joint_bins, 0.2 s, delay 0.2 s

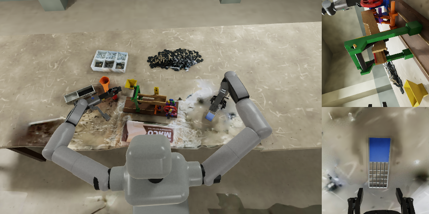R joints 120 53 -137 -69 12 -44 73, 467 -416 58, 0 -3 -100, 63 77 -2, 65. L joints -82 60 104 -67 37 -41 40, 566 222 151, 52 -85 -6, 17 17 -97, 20. Camera -122 -22 1145, 48 -1 -88, -5 -100 -1

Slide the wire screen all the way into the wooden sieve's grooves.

116 133 141 128 119 130 127 233 128 128 128 128 128 128 128 75
